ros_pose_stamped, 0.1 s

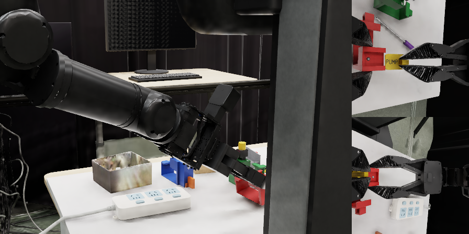R 144 -167 108, -12 84 -53, 99 15 1, 8. L 143 -123 61, 12 -82 -55, -99 -14 -1, 38. Camera -599 405 400, 89 -40 -21, -41 -91 0
right_pose: {position: {x: 0.1440, y: -0.1674, z: 0.1077}, orientation: {x: -0.568, y: -0.664, z: -0.319, w: 0.366}}
right_gripper: {position: 0.0076}
left_pose: {position: {x: 0.1426, y: -0.1229, z: 0.0608}, orientation: {x: 0.665, y: -0.579, z: 0.359, w: 0.307}}
left_gripper: {position: 0.0379}

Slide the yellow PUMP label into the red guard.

right_pose: {position: {x: 0.1483, y: -0.1755, z: 0.1019}, orientation: {x: -0.554, y: -0.636, z: -0.357, w: 0.401}}
right_gripper: {position: 0.0000}
left_pose: {position: {x: 0.1425, y: -0.1177, z: 0.0560}, orientation: {x: 0.652, y: -0.570, z: 0.381, w: 0.323}}
left_gripper: {position: 0.0000}
